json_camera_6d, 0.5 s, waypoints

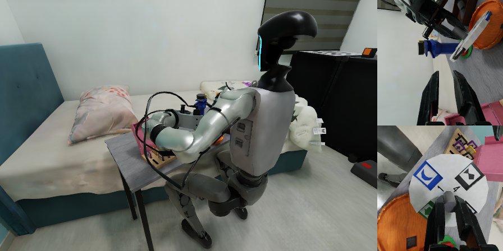R 82 -19 758, -62 77 -13, -78 -63 0, 15. L 2 -39 673, 52 -16 84, -6 97 23, 20. Camera 563, 0 -87 -49
{"right": {"position": [0.082, -0.019, 0.758], "rotation": [0.083, -0.105, -0.991, -0.777, -0.630, 0.002], "gripper": 0.015}, "left": {"position": [0.002, -0.039, 0.673], "rotation": [0.852, 0.173, -0.495, -0.064, 0.971, 0.230], "gripper": 0.020}}

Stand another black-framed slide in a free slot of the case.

{"right": {"position": [0.081, -0.021, 0.762], "rotation": [0.054, -0.113, -0.992, -0.785, -0.619, 0.028], "gripper": 0.000}, "left": {"position": [-0.006, -0.039, 0.681], "rotation": [0.831, 0.318, -0.455, -0.265, 0.948, 0.178], "gripper": 0.020}}
